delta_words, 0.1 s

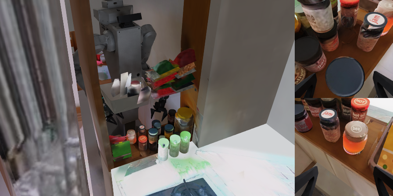R -212 1245 1518, 71 55 -43, -52 1 -85, 83. L 74 1266 1566, -31 56 -77, -92 1 38, 83. Camera 1374, 0 56 83, 100 0 0

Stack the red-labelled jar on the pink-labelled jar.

R right 0 tipaway 0 open 2 L left 1 down 18 near 8 tipaway 0 open 1
